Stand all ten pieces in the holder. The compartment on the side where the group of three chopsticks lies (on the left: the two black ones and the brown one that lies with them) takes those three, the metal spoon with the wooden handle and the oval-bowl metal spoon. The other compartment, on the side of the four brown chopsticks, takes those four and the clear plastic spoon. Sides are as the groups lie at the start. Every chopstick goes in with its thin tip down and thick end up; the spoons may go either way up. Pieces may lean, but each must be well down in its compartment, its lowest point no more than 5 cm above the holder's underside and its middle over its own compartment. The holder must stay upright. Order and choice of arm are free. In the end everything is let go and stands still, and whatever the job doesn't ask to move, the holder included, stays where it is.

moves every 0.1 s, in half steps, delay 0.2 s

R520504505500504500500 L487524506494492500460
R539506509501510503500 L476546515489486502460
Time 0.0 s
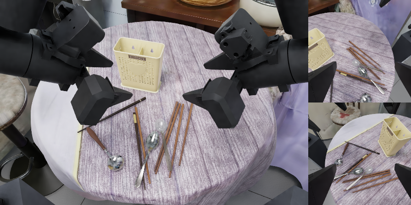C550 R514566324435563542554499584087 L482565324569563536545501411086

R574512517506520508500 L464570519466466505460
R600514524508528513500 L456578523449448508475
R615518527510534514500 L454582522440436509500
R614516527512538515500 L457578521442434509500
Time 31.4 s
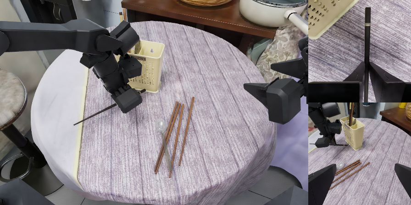C550 R547570332448551569579500561087 L475621362518597513555500416005

L498346535559472451496
L498348542561468445496
L498352550561468441496
L496350556561468439496
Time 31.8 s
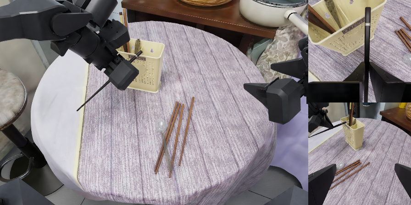C550 R547570332448551569579500561087 L476593367538580547569510428005

L495354564560470436496
L494358566558472436496
L494364578554474441496
L494370585550476447496
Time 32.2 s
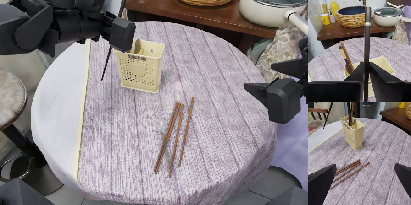C550 R547570332448551569579500561087 L476567378548539579584506446005

L499442582530482468496
L505508576514488484496
L507574541501494496496
L508600503
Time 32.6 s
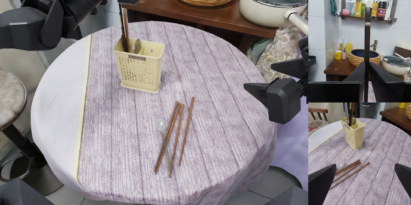C550 R547570332448551569579500561087 L475545397538493592592490461005

L510612482
L510612484
L507604486
L507602486
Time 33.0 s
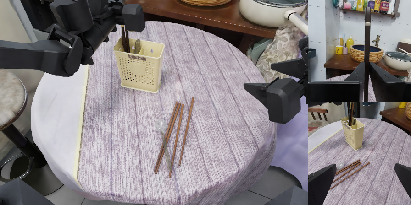C550 R547570332448551569579500561087 L477565398537493593592489462005

L504578489
L503556491
L501526496500500500520
L501512498500500500520
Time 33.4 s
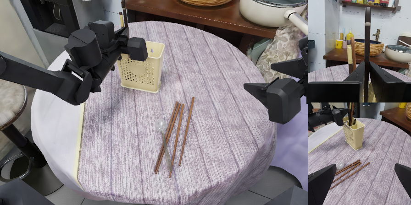C550 R547570332448551569579500561087 L478583395537493593592489462005

L500504500500500500517
hold
hold
hold
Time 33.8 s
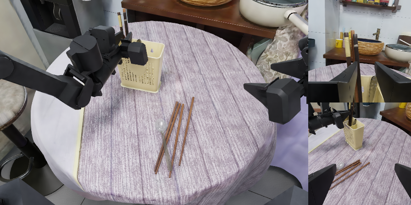C550 R547570332448551569579500561087 L478585395537493593592489462025

hold
hold
hold
hold
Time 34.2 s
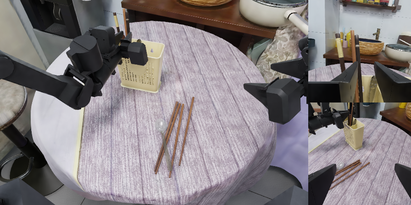C550 R547570332448551569579500561087 L478585395537493593592489462024

hold
R481518493503490492460 L488498479
R464540488501478484460 L479498457499504502500
R453554482507460462460 L456484425490510509500
R452556481513450445470 L438476404481514519500
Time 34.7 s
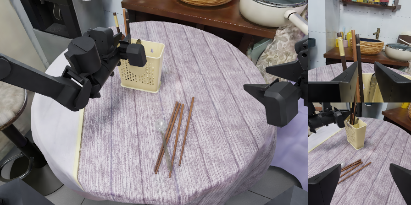C550 R545572331446552566576497564061 L477585392537493592592489462024

R452554481516440436492 L427470392472516526500
R455552482516438436500 L423470393466516531500
R457548483517436440500 L419464392464516530500
R458548481516434442500 L419468392464516532500
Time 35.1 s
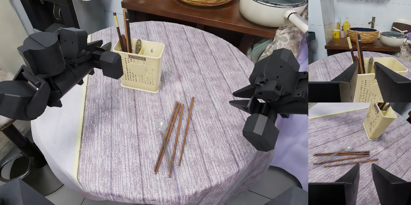C550 R535583327446568551541469585018 L464580373546512588589495455024

R458548481513430443500 L420464394465514528500
R458548481513428445500 L422464395468512525500
R457546483511426451500 L440474418480506514500
R458548481510424453500 L456480443492502506500
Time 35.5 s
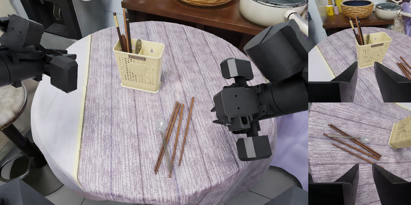C550 R527593323456583533482456588019 L448573352549543576584500446024

R457548483507422454500 L479490474
R456548481505420455500 L492494493
R459548484504418459500
R460548482501418460500
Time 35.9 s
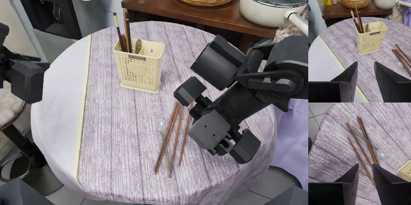C550 R518603318471594517427467560019 L441569342548550572583500445024

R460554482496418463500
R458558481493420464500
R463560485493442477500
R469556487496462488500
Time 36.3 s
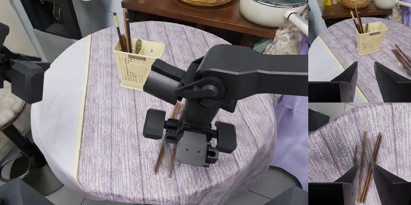C550 R510614314491600504401491509019 L441569342548550572583500445024

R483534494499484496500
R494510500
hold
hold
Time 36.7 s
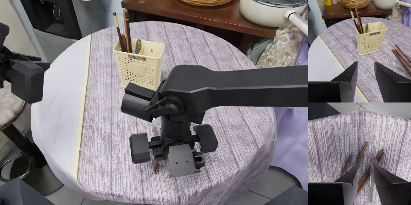C550 R506623311500600499401500485019 L441569342548550572583500445024

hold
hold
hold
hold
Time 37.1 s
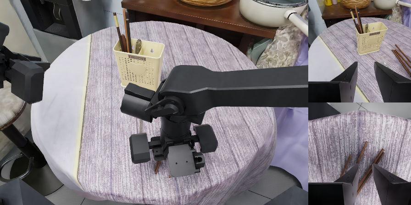C550 R506623311500600500401500485019 L441569342548550572583500445024

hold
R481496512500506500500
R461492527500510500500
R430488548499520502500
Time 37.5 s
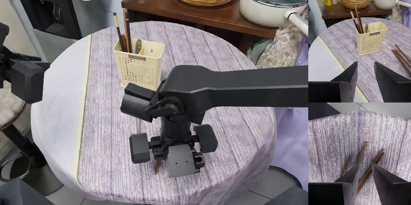C550 R505623312500600500401499485019 L441569342548550572583500445024

R409488562497526501500
R419500550499522502500
R442514533500512500500
R472516514
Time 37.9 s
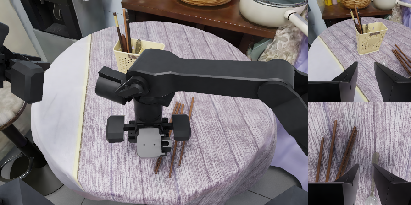C550 R491622322499600500400499500019 L441569342548550572583500445024

R490506505
hold
hold
hold
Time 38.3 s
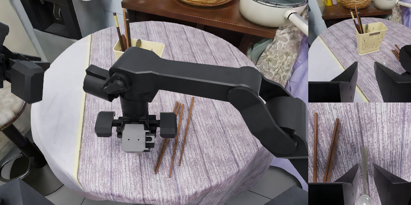C550 R486624324500600500400500503019 L441569342548550572583500445024

R498530499502498501500
R499560502502496501500
R499560502
R497540501
R496522499
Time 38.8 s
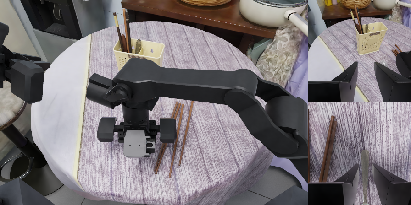C550 R486631325499600500400499502019 L441569342548550572583500445024

R500512500
R502506501500500500480
R500500500500500500480
R500502500500500500491
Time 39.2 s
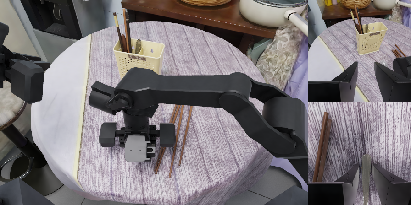C550 R486636325499600500400499501015 L441569342548550572583500445024

R498500499500500500491
R502500501500500500491
R501488498
R502478501
R500458500
R500444500
R500462500
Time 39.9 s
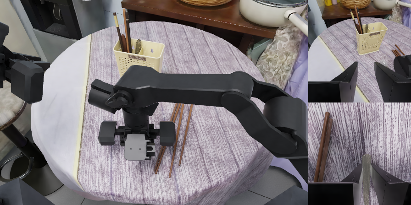C550 R485633325499600501400499501009 L441569342548550572583500445024

R500486500
hold
hold
hold
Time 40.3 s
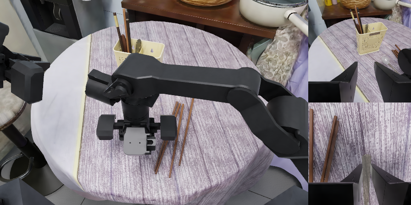C550 R486627325499600501400499501009 L441569342548550572583500445024

hold
R501466504501506503491
R501432504502510505491
R501398515509536522491
R505386527515558535491
R507392536516570546491
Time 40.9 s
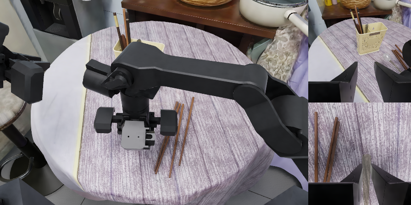C550 R485619325496600502400496507009 L441569342548550572583500445024

R507406536513570547491
R508418543508570549491
R510418546505568553491
R511422553502566556491
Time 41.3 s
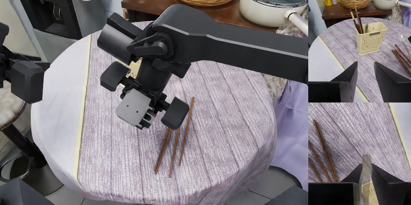C550 R486598333473594521420466549009 L441569342548550572583500445024

R511424555499566557491
R512426557496562560491
R513430560496560560491
R513432561497556564491
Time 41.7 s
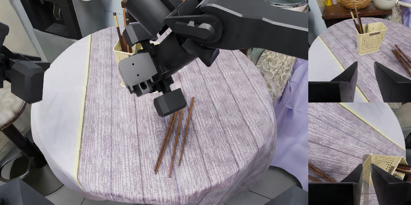C550 R487585343456581538460444573009 L441569342548550572583500445024

R514434564496556566491
R516436569495550570491
R516442569494548572491
R517442574495544575491
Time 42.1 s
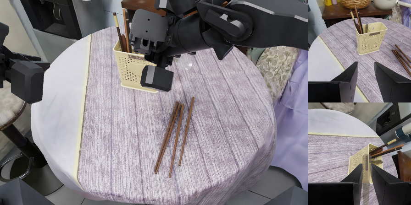C550 R490570358445557560526443578009 L441569342548550572583500445024

R517446574495540576491
R519448579496534579491
R518454582498532580491
R520474594500528568491
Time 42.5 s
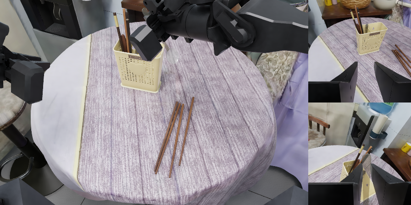C550 R493559373443530577571471564009 L441569342548550572583500445024

R521490605499524557491
R511538567500514532491
R500576525502506513491
R490602499
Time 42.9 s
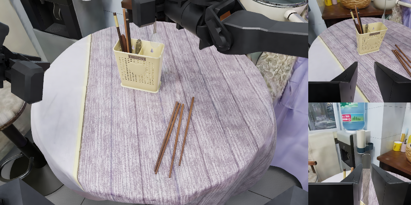C550 R497556392452508587588507548009 L441569342548550572583500445024

R492606497
R494594494
R494588494
R495564496
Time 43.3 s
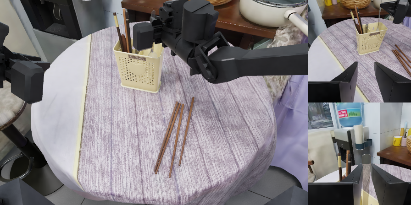C550 R496573393453506588588509546009 L441569342548550572583500445024

R497548497
R499524497500500500514
R502510501500500500514
R499500502500500500513
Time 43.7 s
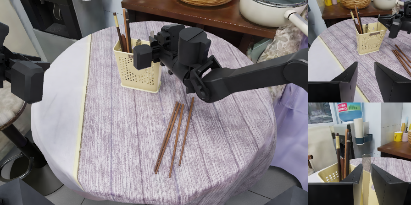C550 R496587391453506588588509546009 L441569342548550572583500445024

hold
hold
hold
hold
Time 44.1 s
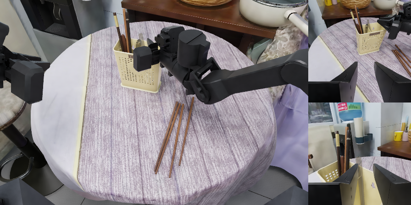C550 R495588391453506588588509546022 L441569342548550572583500445024

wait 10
R515502476496498499500
R530504451492496497500
R543518430460496494494
R552532423431496491494
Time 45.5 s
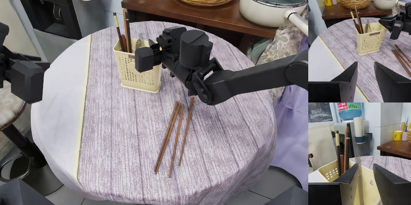C550 R498588388453507588588509547022 L441569342548550572583500445024

R555546428413504489500
R551558439412510486500
R550558447414518485500
R549564449415524483500
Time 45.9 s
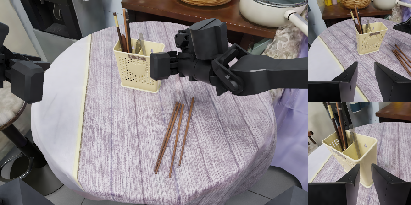C550 R508595374456549575590523537016 L441569342548550572583500445024

R547568455416532479500
R544568458419536476500
R543570462424538474500
R540576463425540472500
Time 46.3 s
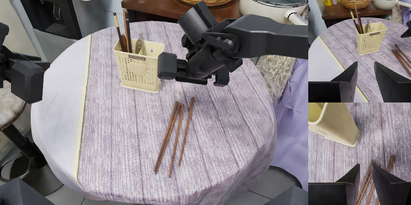C550 R518607364477589540597524504016 L441569342548550572583500445024

R531574473448530478500
R523566483471518486500
R511538493489508494500
R503514497
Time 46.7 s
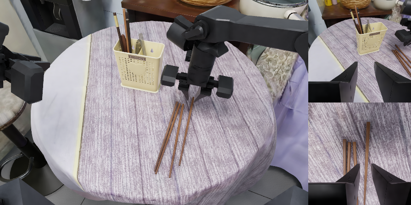C550 R526621357499600502596502474016 L441569342548550572583500445024

hold
hold
hold
R499526497
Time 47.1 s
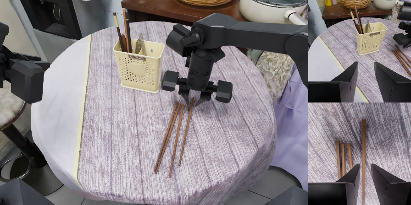C550 R527625356501600499596499472016 L441569342548550572583500445024

R497554497
R497554497
R498542499
R499524502
R502514501
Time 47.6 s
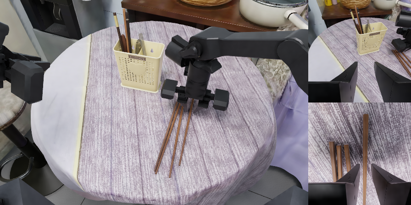C550 R526633356501600499596499472016 L441569342548550572583500445024

R500508500500500500484
R500504500500500500484
R501500503500500500495
hold
